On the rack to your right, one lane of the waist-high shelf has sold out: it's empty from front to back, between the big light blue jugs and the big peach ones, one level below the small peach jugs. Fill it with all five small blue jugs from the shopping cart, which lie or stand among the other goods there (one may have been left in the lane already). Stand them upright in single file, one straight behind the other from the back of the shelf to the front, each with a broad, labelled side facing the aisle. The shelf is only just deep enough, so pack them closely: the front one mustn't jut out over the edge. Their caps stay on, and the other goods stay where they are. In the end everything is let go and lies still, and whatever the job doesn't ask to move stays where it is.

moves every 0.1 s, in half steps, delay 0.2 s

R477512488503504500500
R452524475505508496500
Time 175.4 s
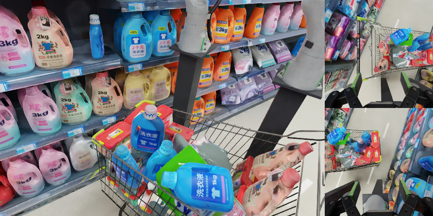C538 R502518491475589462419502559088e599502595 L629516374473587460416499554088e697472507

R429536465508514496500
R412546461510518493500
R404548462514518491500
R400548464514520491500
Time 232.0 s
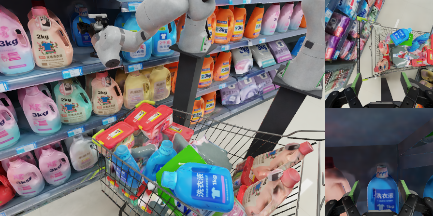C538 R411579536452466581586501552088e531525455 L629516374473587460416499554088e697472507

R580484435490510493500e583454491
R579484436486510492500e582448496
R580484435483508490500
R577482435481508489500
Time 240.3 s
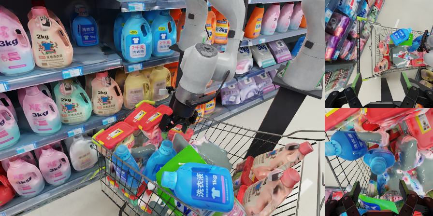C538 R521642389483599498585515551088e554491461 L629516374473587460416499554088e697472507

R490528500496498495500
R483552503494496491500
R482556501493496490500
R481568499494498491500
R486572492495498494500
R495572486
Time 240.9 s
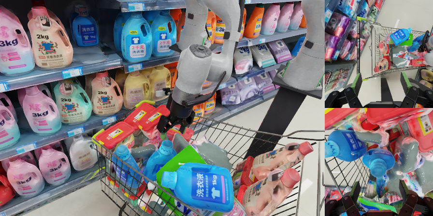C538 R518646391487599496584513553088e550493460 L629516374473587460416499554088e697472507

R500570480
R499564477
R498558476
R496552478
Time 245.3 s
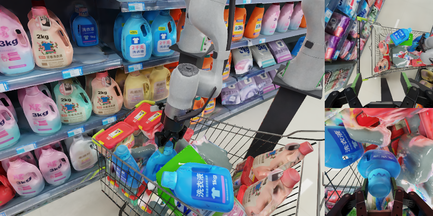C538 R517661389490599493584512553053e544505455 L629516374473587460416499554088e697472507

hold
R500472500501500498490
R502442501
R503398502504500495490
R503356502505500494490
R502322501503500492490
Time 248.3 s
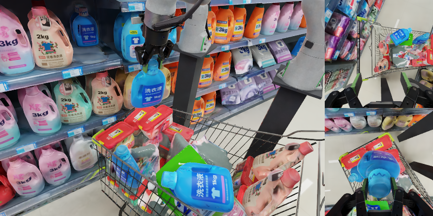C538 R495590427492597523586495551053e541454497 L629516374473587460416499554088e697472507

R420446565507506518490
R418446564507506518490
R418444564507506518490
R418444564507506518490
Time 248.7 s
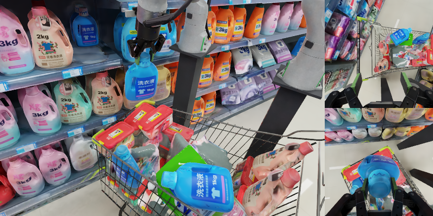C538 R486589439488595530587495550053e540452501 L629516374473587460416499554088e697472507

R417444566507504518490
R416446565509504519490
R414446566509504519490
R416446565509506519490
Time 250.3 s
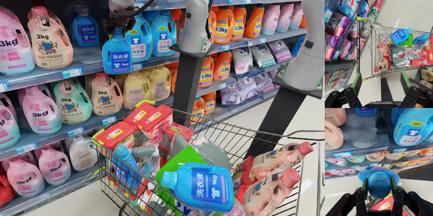C538 R454583486479581554590494544053e534450511 L629516374473587460416499554088e697472507

R437450521504500518490
R441450516503500517490
R442450515503500517490
R443452513503500517490
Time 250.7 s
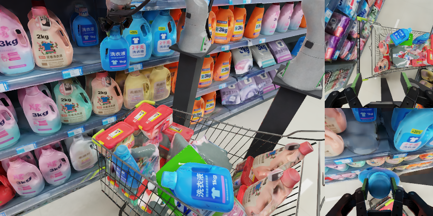C538 R451583490478580556590494543053e533450511 L629516374473587460416499554088e697472507

R445452512503500517490
R445452512503500517490
R444452509503500517490
R448452504503500517490
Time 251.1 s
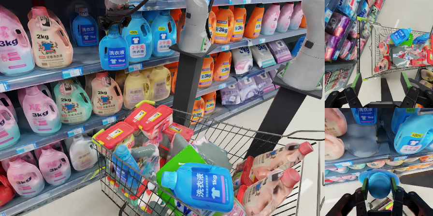C538 R449582493478579557590494543053e532450512 L629516374473587460416499554088e697472507

R450454501501500516490
R452454497501500516490
R452454497501500516490
R452454497501500516490
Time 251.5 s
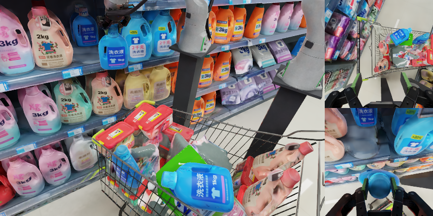C538 R449582494478579558590494543053e532450512 L629516374473587460416499554088e697472507

R452454497501500516490
R456456495501500513490
R468464494501498508490
R482478494
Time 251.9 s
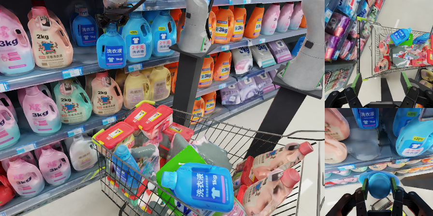C538 R445579494474577558591498542053e532450513 L629516374473587460416499554088e697472507

R495492496
R504502498
R506506499
R506506499
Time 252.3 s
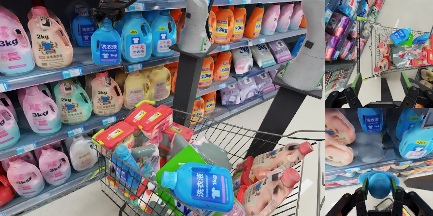C538 R442575493472577558590500543053e533449514 L629516374473587460416499554088e697472507

R492504521515496506490
R478502541529494514490
R468502558542492521490
R461506563548492525490
R456510564553492526490
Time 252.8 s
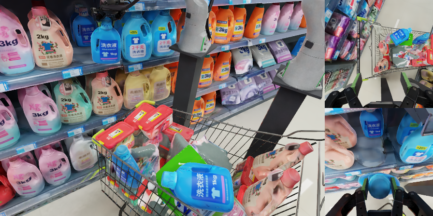C538 R440574499467569564589501545053e532450512 L629516374473587460416499554088e697472507

R452510566554492527490
R451510568556492528490
R448506568558492530490
R448500568556492531490
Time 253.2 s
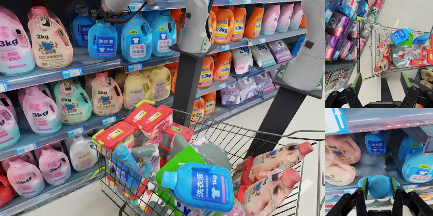C538 R435573508456548576587502550053e531454503 L629516374473587460416499554088e697472507

R445496569558492532490
R444492570560492534490
R443490572558492535490
R442490576560492536490
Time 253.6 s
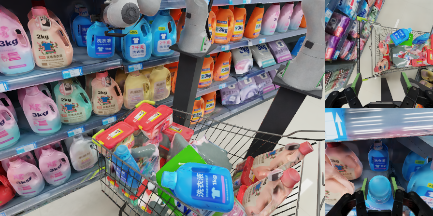C538 R429573518447522582584502554053e528462490 L629516374473587460416499554088e697472507

R441488581560492536490
R439488587554494532490
R436488594547496527490
R434484598541496525490e565754350
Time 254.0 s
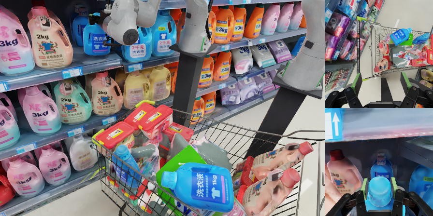C538 R422573527442495581581502558053e527477475 L629516374473587460416499554088e697472507

R437474597535498523490e566754372
R435462589532496524490
R433456582528496523490
R449458567520498520490e524676463
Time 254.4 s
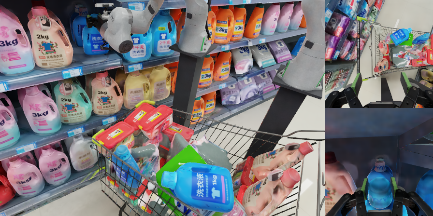C538 R414577540441484579581499559053e529500461 L629516374473587460416499554088e697472507

R455456569517502517490e510648480
R462454566515502516490
R467454562514502515490
R470456562512502514490
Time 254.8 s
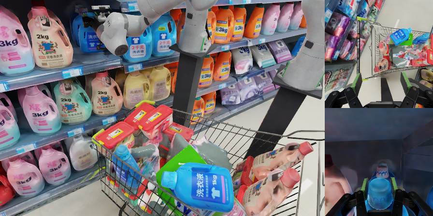C538 R408578547441477577579498561053e530519456 L629516374473587460416499554088e697472507

R474456563509504514490
R476456560509504514490
R480458555508504513490
R482458551509502511490
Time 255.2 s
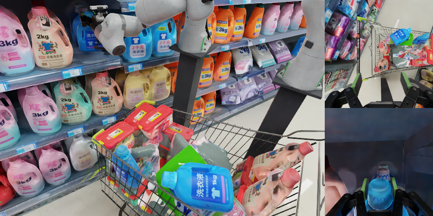C538 R404577552441474577580498561053e528527455 L629516374473587460416499554088e697472507

R487458545507502510490
R487460545507502510490
R487460545508502513490
R489460546508502513490
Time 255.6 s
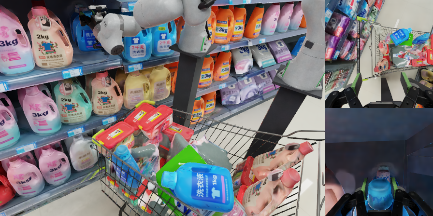C538 R402577554441473576579498561053e527531456 L629516374473587460416499554088e697472507

R488460543506502512490
R489460539507502510490e501552506
R492460534506502509490
R495460534506504509490
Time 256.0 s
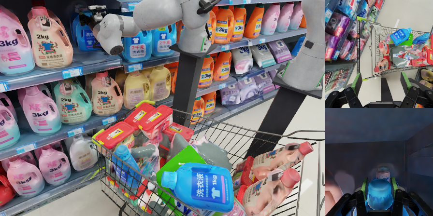C538 R402577555441472576579498561053e527534456 L629516374473587460416499554088e697472507

R497462535505504511490
R497462535505504511490
R496462532507502508490
R497468525506502505490
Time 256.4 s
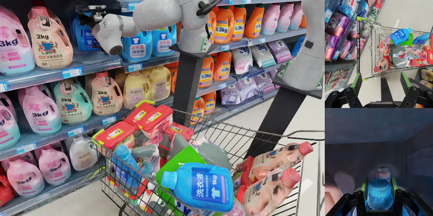C538 R401576557443471577580500560053e527535456 L629516374473587460416499554088e697472507

R500478517508500503490
R506488509507502500490
R508494503e506504499
R507498498
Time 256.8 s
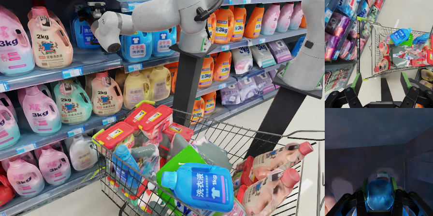C538 R400573560444468576580502560053e526539457 L629516374473587460416499554088e697472507

R506498495
R507498498
R507498498
R508508499
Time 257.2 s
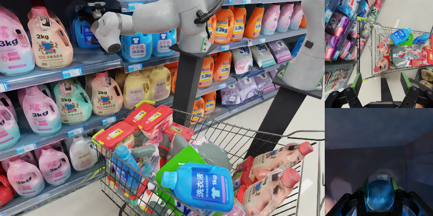C538 R400572560443467576580500560053e527540457 L629516374473587460416499554088e697472507

R507516500
R507524500
R506526499
R503526500
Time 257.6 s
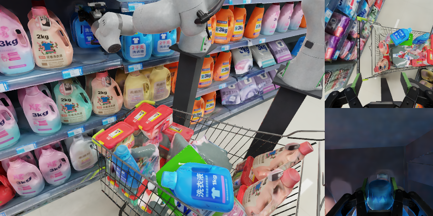C538 R400573560443467575580499560053e527541457 L629516374473587460416499554088e697472507

R501528498
R498528499
R497524498
R494518498
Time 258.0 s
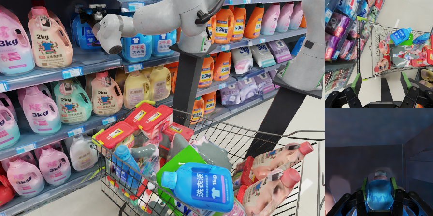C538 R402575560444467576581499559053e527541457 L629516374473587460416499554088e697472507

R491514499
R493512500
R493510500499498502536
R493508500499498502536
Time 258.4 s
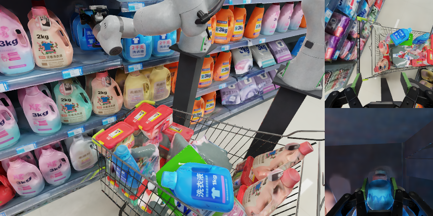C538 R402576560444467576581499559053e527541457 L629516374473587460416499554088e697472507

R493508500499498502536
R491518499496498499525
R494540498492498494513
R497548498490498493500
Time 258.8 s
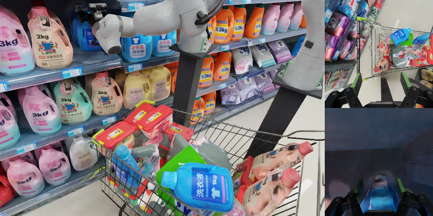C538 R401571560446463575581501559088e527542457 L629516374473587460416499554088e697472507

R497552498491498491500
R497552498491498491500
R497550498491498491500
R498540499495498494500
